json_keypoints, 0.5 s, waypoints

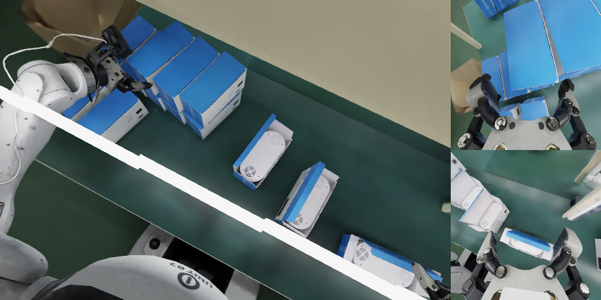R 352 -444 308, 74 34 -58, 39 -92 -4, 120. L 477 394 202, 76 -29 -58, -46 -87 -16, 119. Camera 239 -1 918, 19 10 -98, 46 -89 0
{"right": {"points": [263.0, -484.3, 378.1, 324.0, -379.2, 310.6, 379.2, -507.9, 305.6]}, "left": {"points": [385.9, 429.2, 271.8, 445.4, 333.5, 191.2, 509.0, 454.9, 213.6]}}

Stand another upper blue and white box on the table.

{"left": {"points": [401.7, 435.8, 277.9, 464.9, 341.1, 198.2, 525.8, 465.0, 222.4]}}
